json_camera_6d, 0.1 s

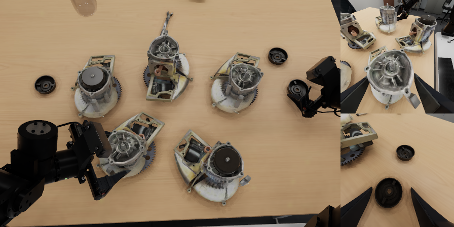R 364 -69 800, -48 -27 83, 77 -59 26, 79. L -117 88 641, 77 -11 63, 43 82 -38, 88. Camera 709, 1 -42 -91
{"right": {"position": [0.364, -0.069, 0.800], "rotation": [-0.422, -0.762, -0.491, 0.767, -0.589, 0.255], "gripper": 0.079}, "left": {"position": [-0.117, 0.088, 0.641], "rotation": [0.471, -0.568, -0.675, 0.433, 0.816, -0.383], "gripper": 0.088}}

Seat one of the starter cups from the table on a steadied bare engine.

{"right": {"position": [0.362, -0.066, 0.800], "rotation": [-0.409, -0.770, -0.490, 0.766, -0.581, 0.274], "gripper": 0.078}, "left": {"position": [-0.116, 0.085, 0.640], "rotation": [0.469, -0.560, -0.683, 0.434, 0.820, -0.374], "gripper": 0.088}}
